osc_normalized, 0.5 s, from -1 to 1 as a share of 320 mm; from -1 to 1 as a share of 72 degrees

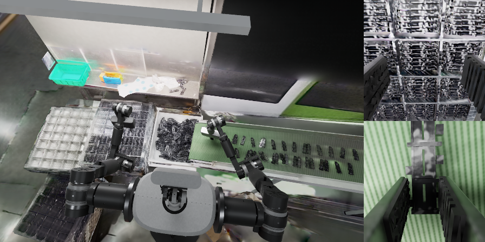R 533 -209 267, 18 -20 -96, -25 -96 16, 22. L 489 408 332, -3 -1 -100, 4 -100 1, 58. Camera -97 -20 1582, 49 3 -87, 11 -99 2

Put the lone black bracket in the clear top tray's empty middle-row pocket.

[0.007, 0.176, 0.249, 0.040, -0.007, 0.272, 1.00, 0.085, -0.230, 0.201, -0.036, 0.048, 0.224, -0.38]
